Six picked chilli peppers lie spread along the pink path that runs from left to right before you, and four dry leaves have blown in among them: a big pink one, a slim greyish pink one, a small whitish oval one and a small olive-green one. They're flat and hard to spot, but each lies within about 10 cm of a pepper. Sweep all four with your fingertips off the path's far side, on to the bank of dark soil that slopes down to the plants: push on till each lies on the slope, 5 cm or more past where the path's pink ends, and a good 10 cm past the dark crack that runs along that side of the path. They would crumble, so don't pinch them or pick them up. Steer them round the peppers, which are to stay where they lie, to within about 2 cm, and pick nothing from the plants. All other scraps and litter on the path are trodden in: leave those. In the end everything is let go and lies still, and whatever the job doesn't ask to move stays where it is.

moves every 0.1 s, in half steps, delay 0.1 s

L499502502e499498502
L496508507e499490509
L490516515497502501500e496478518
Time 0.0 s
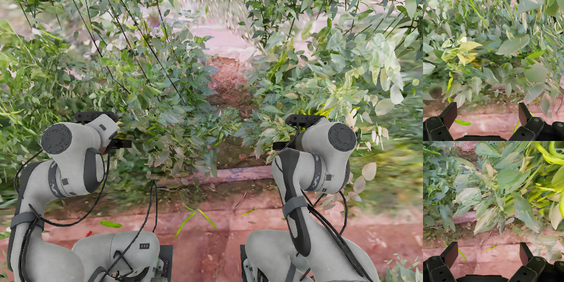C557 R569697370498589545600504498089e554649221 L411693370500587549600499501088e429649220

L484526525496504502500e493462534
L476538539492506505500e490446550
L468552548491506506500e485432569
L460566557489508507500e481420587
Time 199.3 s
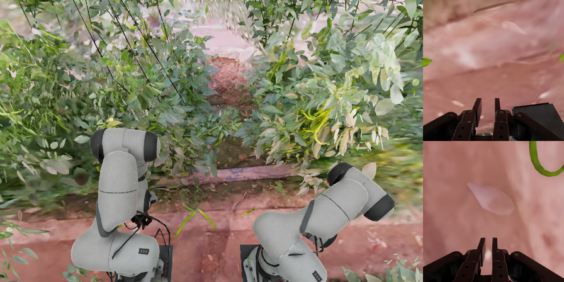C557 R644865326507600497531501595013e623697329 L406843333491591460598500479022e427673358

R496502500
R494502499
R494502499
R496502500
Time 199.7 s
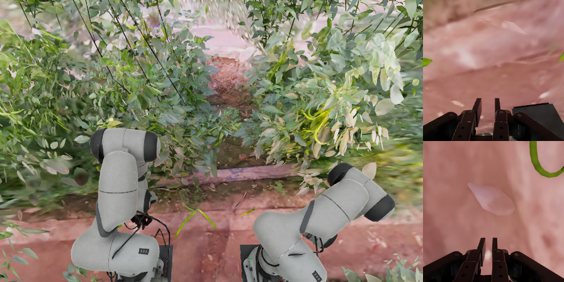C557 R644865326507600497531500595013e623697328 L406843333491591460598500479022e427673358

hold
hold
R498500503
R498500503
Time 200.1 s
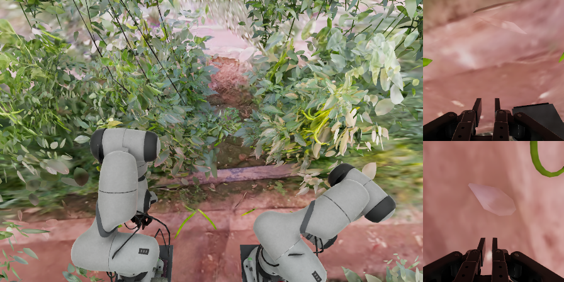C557 R644865325506600498532500595013e624697328 L406843333491591460598500479022e427673358

hold
hold
hold
hold
R499516506500500500518
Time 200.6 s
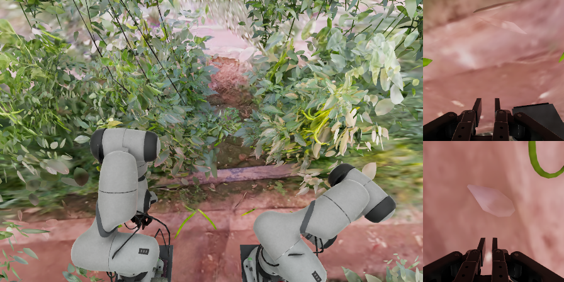C557 R644865326506600498532500595013e624697328 L406843333491591460598500479022e427673358

R495528511500500500518
R495538516500500500514
R499536513499500497505
R504536509
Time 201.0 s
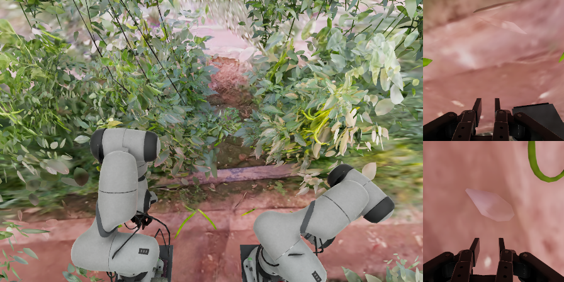C557 R642868327505600499532500595031e624700328 L406843333491591460598500479022e427673358

R508534505
R510532504
R511526505
R510526504
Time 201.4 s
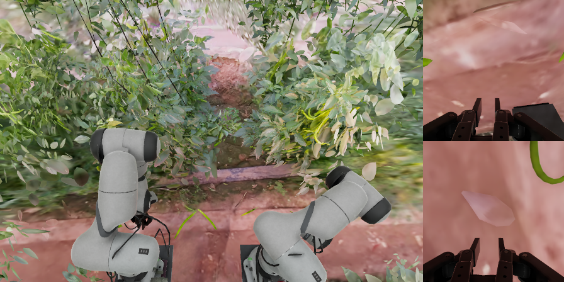C557 R642871327505600499532499595031e624703328 L406843333491591460598500479022e427673358

R510524504
R510522504
R508522503
R507518504
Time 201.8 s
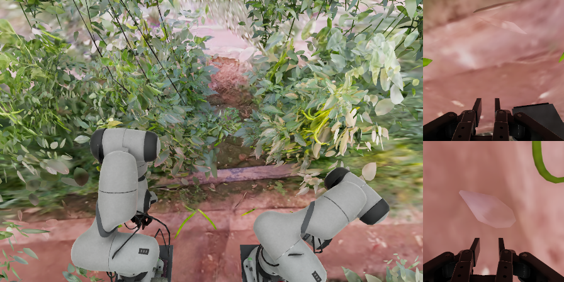C557 R642874327506600499532499595031e624706328 L406843333491591460598500479022e427673358

R507516504
R507512504
R508510503
R508508503
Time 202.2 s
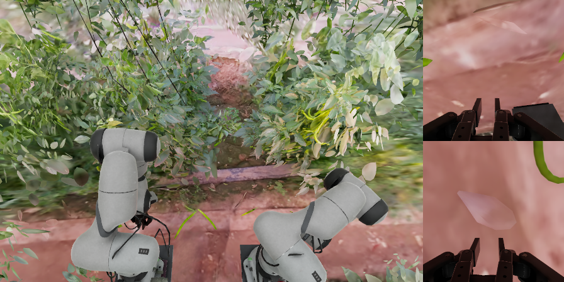C557 R642875328506600499532499595031e623707328 L406843333491591460598500479022e427673358

R508508503
R506506501
R504504500
R504502498
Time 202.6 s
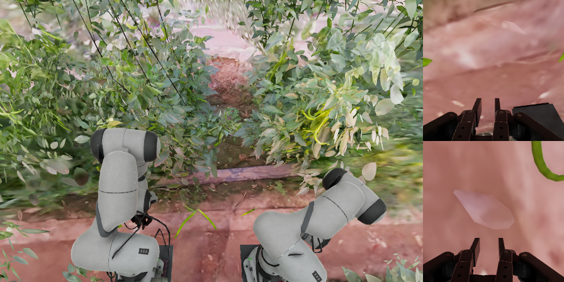C557 R642876328507600499533499594031e623708329 L406843333491591460598500479022e427673358

R505500496
R504500493
R504498493
R500498496
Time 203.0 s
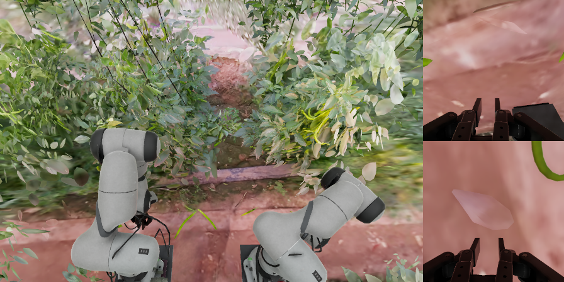C557 R643876328507600498533500595031e622708330 L406843333491591460598500479022e427673358

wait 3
R496498502
R494498501
R492498502498498499500
R489498503
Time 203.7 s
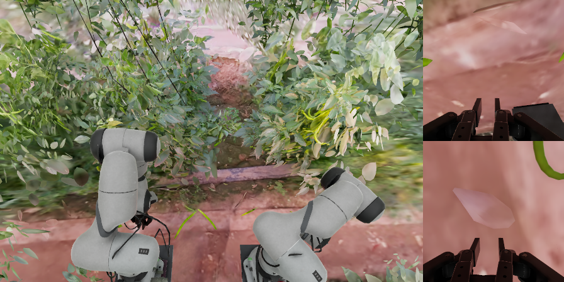C557 R643876328507600498532500595031e622708330 L406843333491591460598500479022e427673358

R485498502499500497500
R485498502
R483498501
R481498500
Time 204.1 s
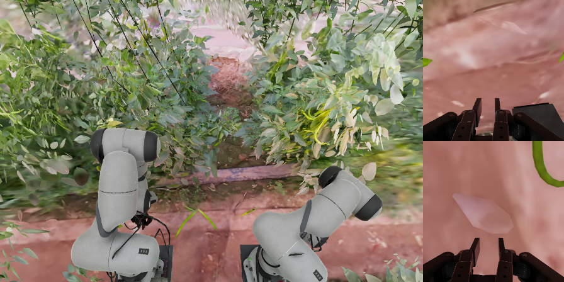C557 R641876329508600498531500595031e620708332 L406843333491591460598500479022e427673358

R480498502
R476496504
R474496505499504497500
R472498506
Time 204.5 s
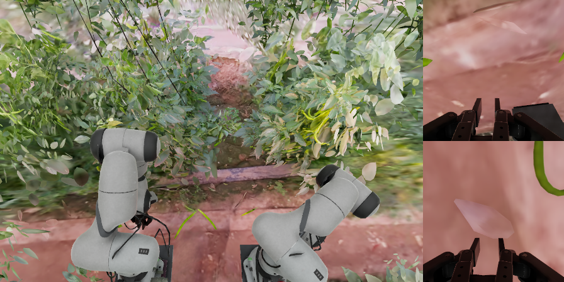C557 R638876330508600497530500595031e619709335 L406843333491591460598500479022e427673358

R470498507
R471498508
R471498505
R470498507
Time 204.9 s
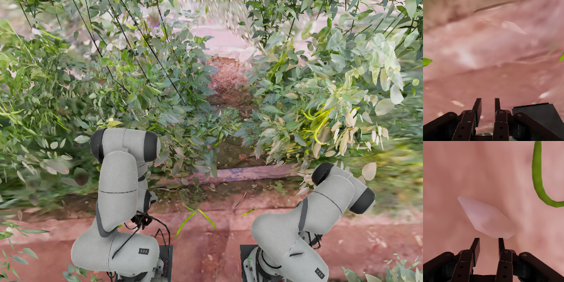C557 R635876331509600497530500595031e616709338 L406843333491591460598500479022e427673358

R468500506
R465500507
R464500508
R463500510
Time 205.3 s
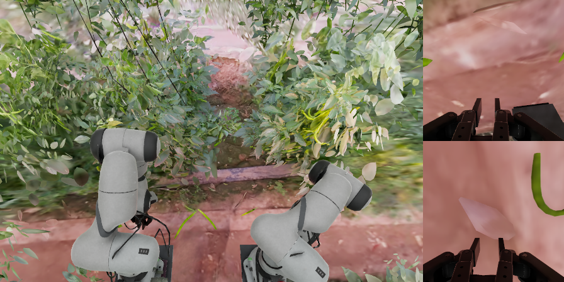C557 R632875332510599497530500595031e614709340 L406843333491591460598500479022e427673358

R460500511
R460502511
R459502512
R459502512
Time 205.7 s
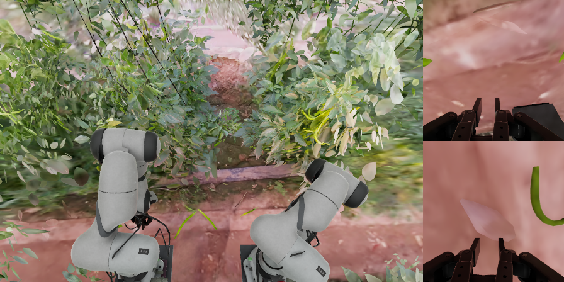C557 R628875333510599497530500595031e611709342 L406843333491591460598500479022e427673358

R458502511
R458502511
R458504511500504500500
R458504511
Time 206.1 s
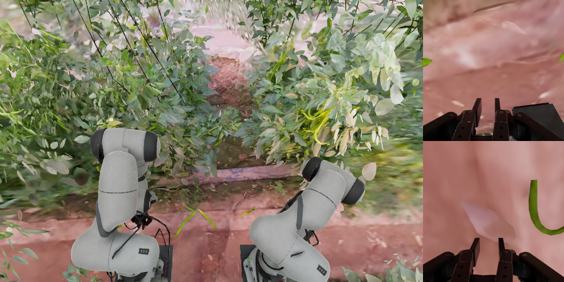C557 R625875334510599496530500595031e609709345 L406843333491591460598500479022e427673358

R457504513
R455504512
R452504513503506502500
R453504511503506502500
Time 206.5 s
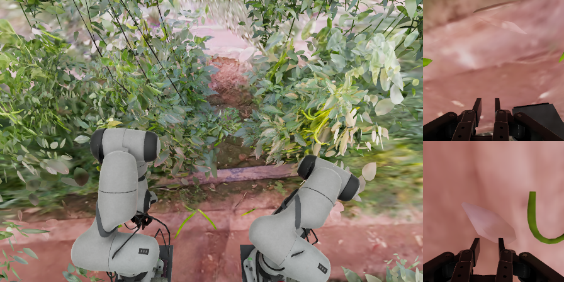C557 R621875336511599496530500596031e605710347 L406843333491591460598500479022e427673358

R453506511502506501500
R456506510
R455506512
R452506513
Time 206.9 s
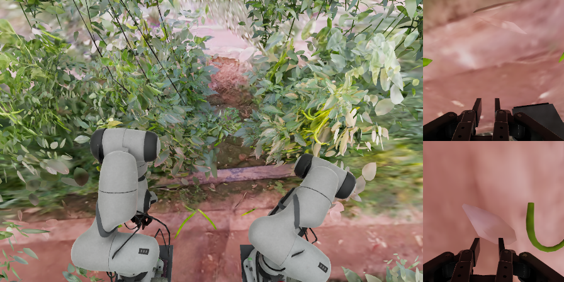C557 R618875337512599496530500595031e603710349 L406843333491591460598500479022e427673358

R452506513
R450506512
R450506512
R450506512
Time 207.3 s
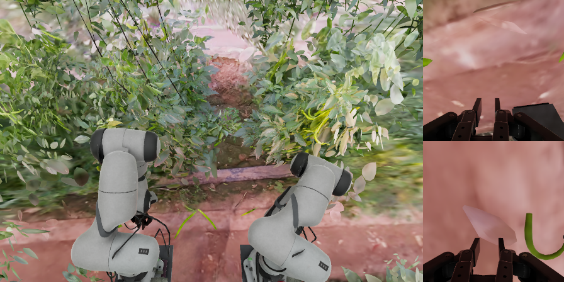C557 R614875338512599496530500595031e599710351 L406843333491591460598500479022e427673358

R450506512
R450506512
R449508513
R449508513502504501500
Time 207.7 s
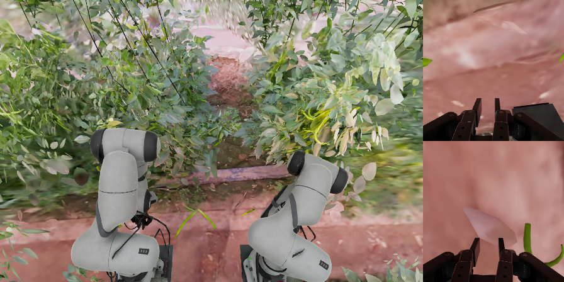C557 R610875339512599496530500595031e597710353 L406843333491591460598500479022e427673358

R449508513
R448508512
R448508512500504500500
R448508512
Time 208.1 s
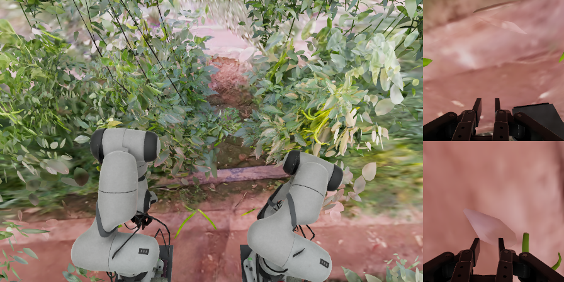C557 R607874341514599496530500595031e592711355 L406843333491591460598500479022e427673358

R457498509
R466488505
R480474495500520500500
R493460489498536496500
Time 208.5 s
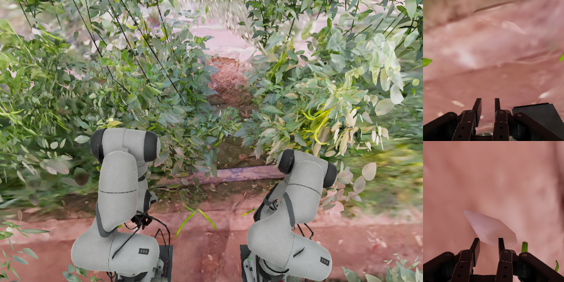C557 R604874341515599495531500595031e589710357 L406843333491591460598500479022e427673358

R501446484495548492500
R504436486494554491500
R502432485494556491500
R501430484493556493500
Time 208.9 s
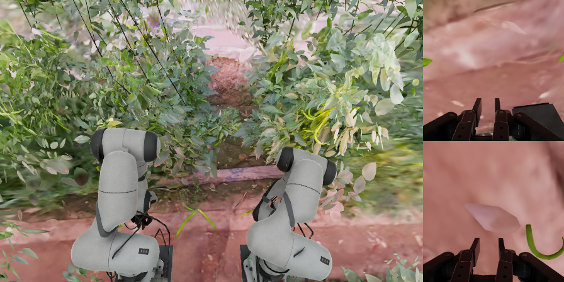C557 R607869338519597489552499585031e586706358 L406843333491591460598500479022e427673358

R493444489495540497500
R489460495497526501500
R486474496498516503500
R486482496498510503500
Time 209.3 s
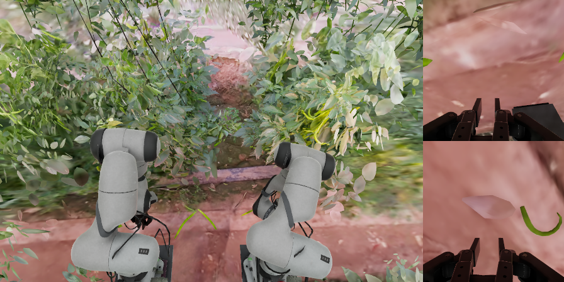C557 R607864337521597485564498577031e584701360 L406843333491591460598500479022e427673358

R488486497500508504500
R488486500500508504500
R490486501501506503500e494480501
R492488505e494484501
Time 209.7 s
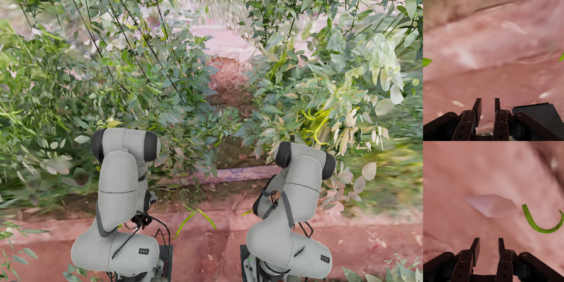C557 R606863336519597484566499575031e583700360 L406843333491591460598500479022e427673358

R493492503
hold
hold
R506504499
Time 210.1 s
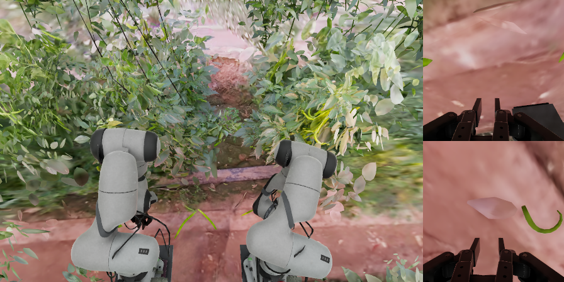C557 R605861337518597484567500574031e583698360 L406843333491591460598500479022e427673358

R506504499
R504504500
R502504501
R500504500
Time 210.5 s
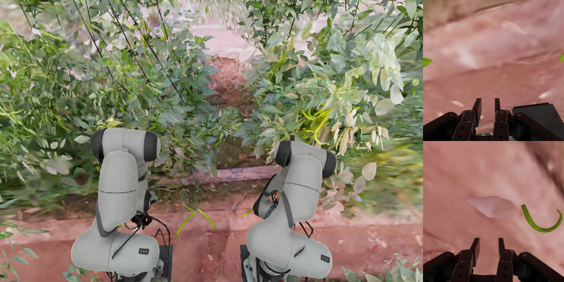C557 R606861337518597484566500575031e583698360 L406843333491591460598500479022e427673358

R500506500
R500506500
R501506498
R501506498
R500506500e497504501
R493510503499502502500e491504504
R487514506495506504500e479504508
R480518509492508505500e464502513
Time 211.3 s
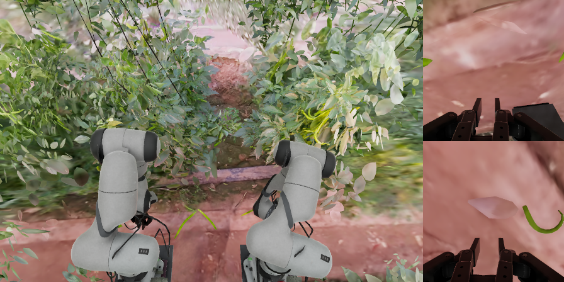C557 R604862336517597483567501574031e581698360 L406843333491591460598500479022e427673358

R474518512490510505500e450502516
R470518510486510503500e437502517
R472514504481512500500e428502517
R477510500475514494500e422502515
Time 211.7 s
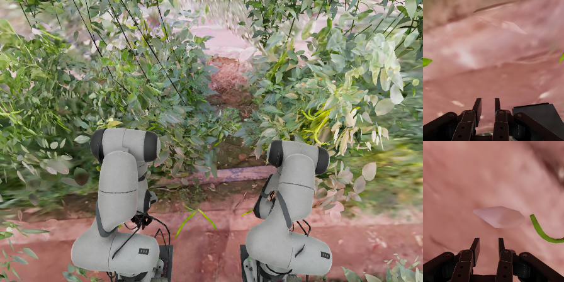C557 R600865337513596475571509570031e574698362 L406843333491591460598500479022e427673358

R485504498473514490500e416502514
R495496497473512483500e415502511
R505488496472512478500e415502508
R516480493473510471500e420502504
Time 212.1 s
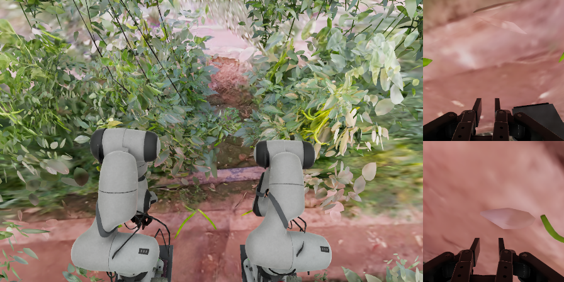C557 R598864335517590460576514563031e562697364 L406843333491591460598500479022e427673358

R526472495475508468500e423502502
R532468498477506465500e430502499
R534466502482504465500e438502497
R532468508488502467500e448502496
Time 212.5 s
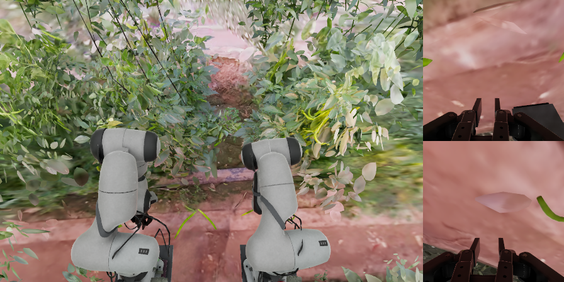C557 R602859334530580448580508559031e551697364 L406843333491591460598500479022e427673358

R528474508491502473500e460504496
R517484506493502481500e475504499
R510494504496502491500e488504500
hold
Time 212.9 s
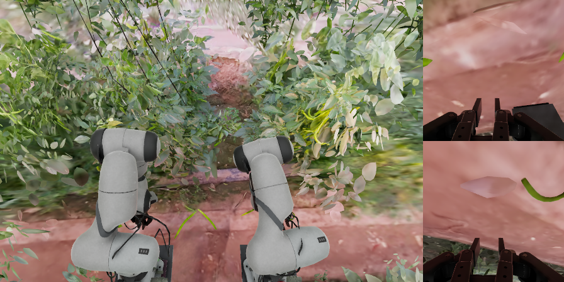C557 R606854336540573445581500558031e545697363 L406843333491591460598500479022e427673358

R501506498
R498506499
R497506498
R496506500
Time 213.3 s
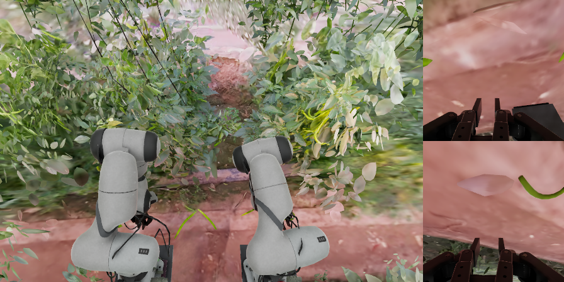C557 R607854336540573445581499558031e544697363 L406843333491591460598500479022e427673358

R496506500
R494504501
R494504501
R494502499
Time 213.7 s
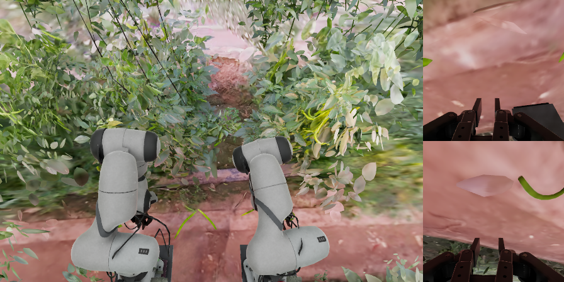C557 R607855336540573444581499558031e544697363 L406843333491591460598500479022e427673358

R494502499
R497502498
hold
hold
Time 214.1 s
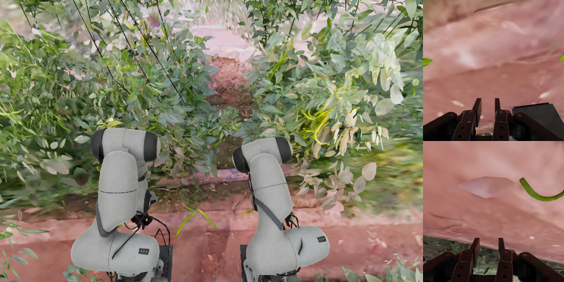C557 R606855336540573444581500558031e545698364 L406843333491591460598500479022e427673358

hold
R498530499
R500556500
R500560500
R503568499
R504564500
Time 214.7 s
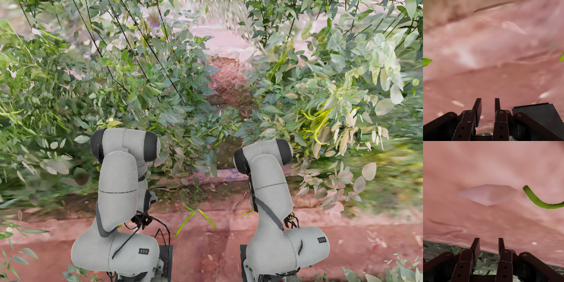C557 R605862335539573444582501558031e546703364 L406843333491591460598500479022e427673358

R505556503
R504550505
R504542505
R502534504
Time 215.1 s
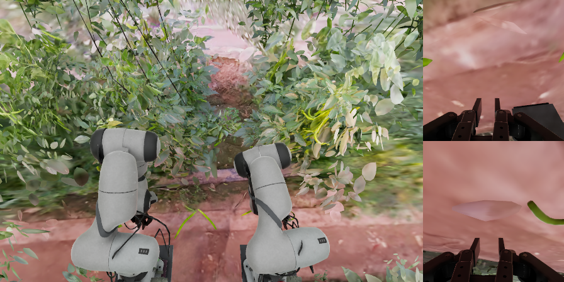C557 R606869335540573444581500558031e547710364 L406843333491591460598500479022e427673358

R502528504
R501526503
R501518503
R502516501
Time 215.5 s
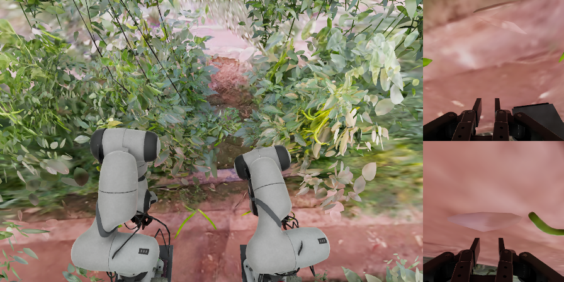C557 R606872335540573444581500558031e547713363 L406843333491591460598500479022e427673358

R500514500
R500512500
R500510500
R500510500
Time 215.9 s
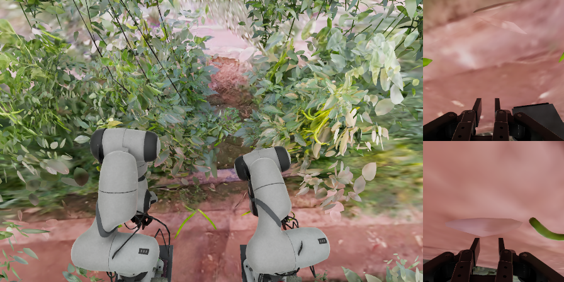C557 R606874336540573444581500558031e548715363 L406843333491591460598500479022e427673358

R500508500
R500508500
R500506500
R500506500e512502500
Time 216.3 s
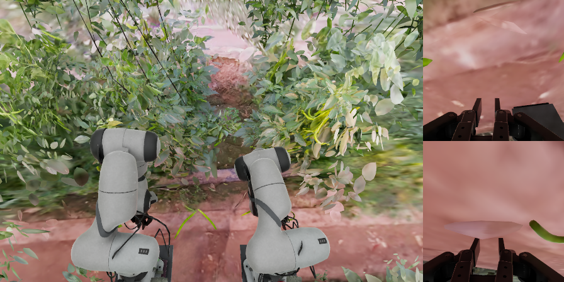C557 R606874336540573445581500559031e548715363 L406843333491591460598500479022e427673358

R500506500e512502500
R500504500
hold
hold
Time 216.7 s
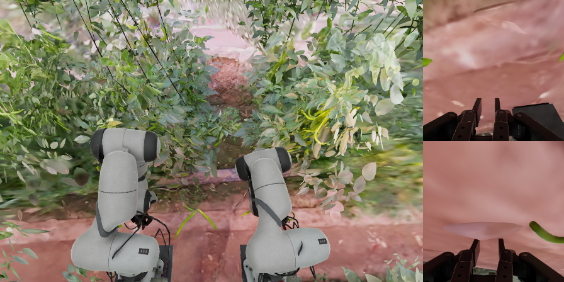C557 R606875336540573444582500558031e549716363 L406843333491591460598500479022e427673358

hold
hold
hold
hold
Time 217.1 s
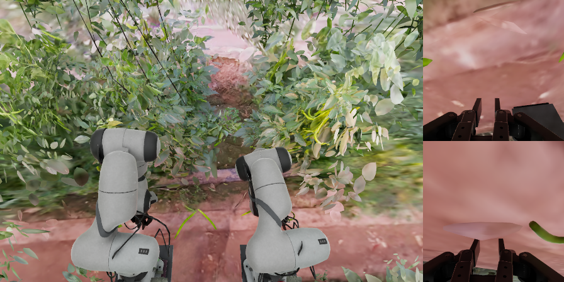C557 R606875336540573444582500558031e549716363 L406843333491591460598500479022e427673358

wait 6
R497502501
R496502502
R494502506
R491502506
R486502510
R483502513
R481502516
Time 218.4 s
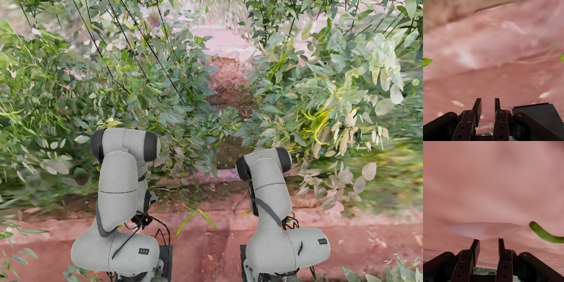C557 R606875336540572444582500558031e549716363 L406843333491591460598500479022e427673358

R478502520
R475502525
R473502528
R474502531
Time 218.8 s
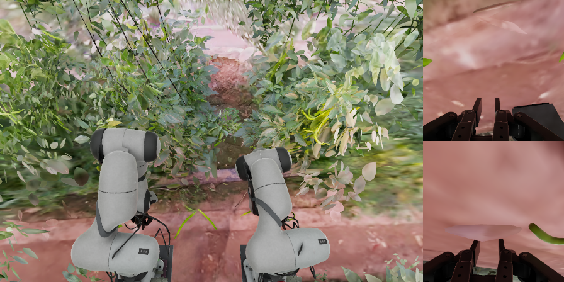C557 R605875337540572443582500557031e549715363 L406843333491591460598500479022e427673358

R474502531
R475502529
R476502527
R474502526504500500500
